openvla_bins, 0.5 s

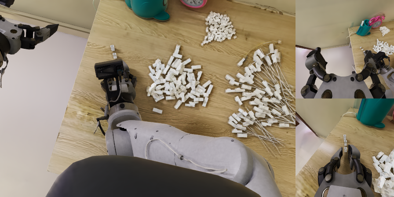R -86 -90 1048, -17 -81 56, 98 -18 4, 16. L -253 -180 813, 30 -63 71, 92 38 -4, 121. Camera 1041, 0 -18 -98

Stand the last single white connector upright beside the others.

126 128 127 128 128 128 34 128 128 128 128 128 128 255
